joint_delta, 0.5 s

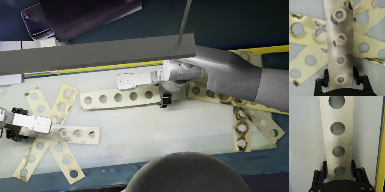R joints 63 29 -87 -97 15 62 50, 353 -17 40, 0 17 -98, 100 2 0, 51. L joints -19 75 45 -95 7 -3 -67, 293 394 14, -4 -17 -98, -97 22 0, 53. Camera 113 51 1118, 21 -2 -98, -9 -100 0

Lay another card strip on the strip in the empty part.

R481489499520496488484493 L500500500500500500500491
